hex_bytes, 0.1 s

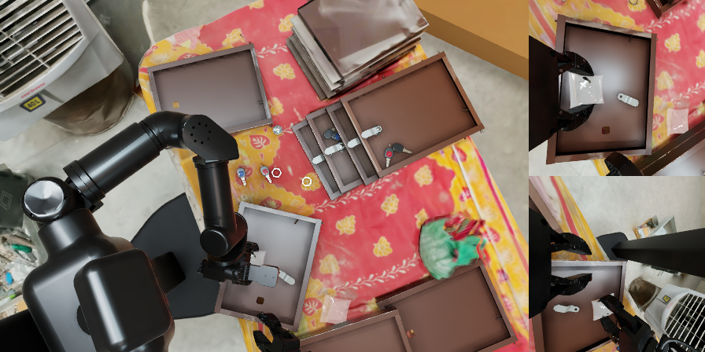R -13 1178 -323, -48 83 28, 22 -19 96, 44. L -38 1211 -148, 28 96 -4, -17 0 -99, 67. Camera 1229, 0 100 9, 100 0 0

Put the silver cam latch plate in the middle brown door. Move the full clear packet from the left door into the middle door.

8008008008008008009248038057FD800800800BEE
